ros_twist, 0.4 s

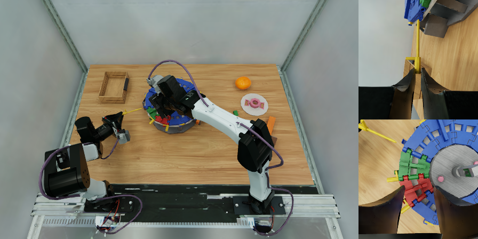R 361 90 169, 51 52 -69, 72 -70 0, 51. L 360 285 114, 73 -66 -19, -36 -12 -93, 9. Camera -142 -3 941, 50 2 -86, 2 -100 -2

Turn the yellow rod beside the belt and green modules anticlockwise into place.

right_twist: {linear: {x: -0.022, y: -0.031, z: -0.001}, angular: {x: 0.01, y: 0.01, z: 0.09}}
right_gripper: {position: 0.060}
left_twist: {linear: {x: 0.002, y: -0.005, z: -0.001}, angular: {x: 0.00, y: 0.00, z: 0.00}}
left_gripper: {position: 0.000}
